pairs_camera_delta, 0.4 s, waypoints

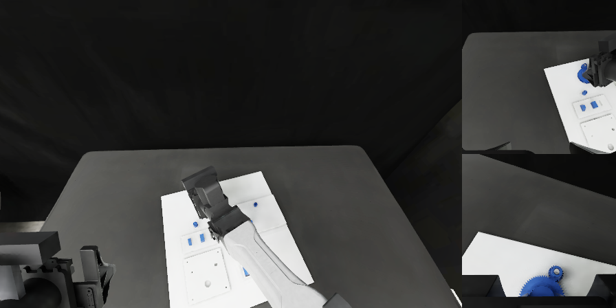R -89 165 653, -43 -13 89, 85 -41 34, 30. L -258 217 355, -3 -18 98, 100 -2 3, 74. Camera 642, 1 -63 -77

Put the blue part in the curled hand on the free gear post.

R: position x=+0 y=-2 z=-3 rotation rx=+0.2 ry=+0.1 rz=-0.1 grip=+18 | L: position x=+0 y=+0 z=+0 grip=-1
